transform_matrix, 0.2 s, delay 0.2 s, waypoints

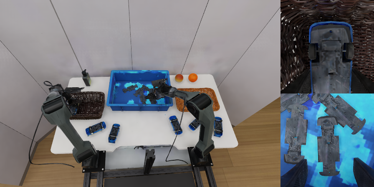R 387 -93 85, 36 9 -93, 25 -97 1, 60. L 339 478 68, 4 -4 -100, -2 -100 4, 49. Camera -192 35 1018, 55 -2 -84, -4 -100 0
right matrix: 0.897 0.254 0.361 0.387 0.238 -0.967 0.089 -0.093 0.372 0.006 -0.928 0.085; gripper: 0.060
left matrix: 0.999 -0.019 0.044 0.339 -0.018 -0.999 -0.036 0.478 0.045 0.035 -0.998 0.068; gripper: 0.049

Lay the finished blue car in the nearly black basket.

right matrix: 0.899 0.250 0.360 0.388 0.231 -0.968 0.095 -0.094 0.372 -0.002 -0.928 0.086; gripper: 0.061
left matrix: 0.997 -0.013 0.071 0.344 -0.011 -1.000 -0.020 0.482 0.072 0.019 -0.997 0.067; gripper: 0.039
